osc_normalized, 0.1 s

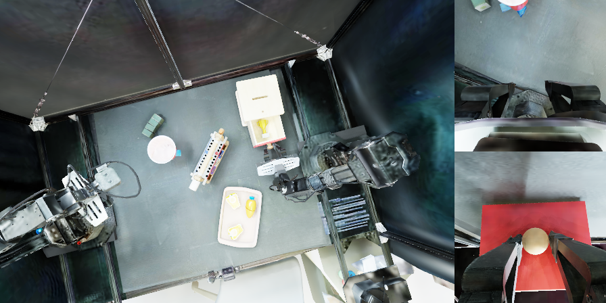R 101 -269 51, 71 -2 -70, 2 100 -1, 23. L 74 279 253, 4 -9 -99, -92 -39 0, 39. Camera 41 -83 1002, 9 -3 -100, -25 -97 0

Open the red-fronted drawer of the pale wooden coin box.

[-0.016, 0.000, -0.001, 0.000, 0.000, 0.000, 1.00, 0.000, 0.000, 0.000, 0.000, 0.000, 0.000, -0.32]
